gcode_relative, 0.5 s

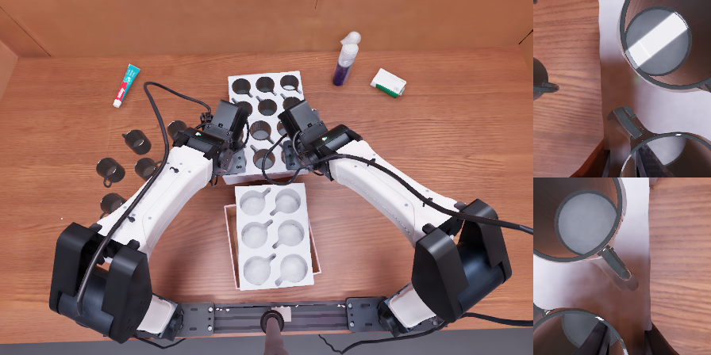R 368 -63 102, 40 3 -92, 9 -100 0, 17. L 350 124 101, 32 2 -95, 8 -100 0, 14. Camera 64 30 795, 33 -1 -94, -2 -100 0

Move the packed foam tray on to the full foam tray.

T1 G91 G1 X37.1 Y-2.4 Z31.1 A0.0 B-0.1 C0.0 S4.0
T2 G91 G1 X36.8 Y-5.2 Z30.9 A-0.1 B-0.1 C-0.1 S8.5
